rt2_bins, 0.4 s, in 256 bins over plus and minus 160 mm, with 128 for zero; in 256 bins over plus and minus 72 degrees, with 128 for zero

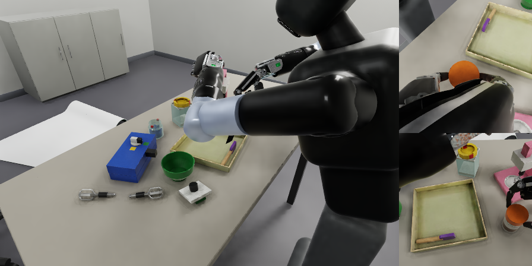R 286 -144 78, -38 59 -71, 84 55 1, 49, tips 1 12 146, -9 77 134, -10 40 76, -28 43 76, -45 48 72. L 458 -147 195, 32 -80 -50, 93 37 -1, 40, tips -21 11 142, -11 67 128, 0 49 79, 16 48 69, 34 54 70. Camera -32 591 496, 49 -67 -56, -81 -59 0

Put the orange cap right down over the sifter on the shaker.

0 128 128 123 128 128 128 255 128 128 128 128 128 128 128 128 128 128 128 128 128 128 128 128 128 128 128 128 128 152 128 128 128 128 128 128 128 128 128 128 128 128 128 128 128
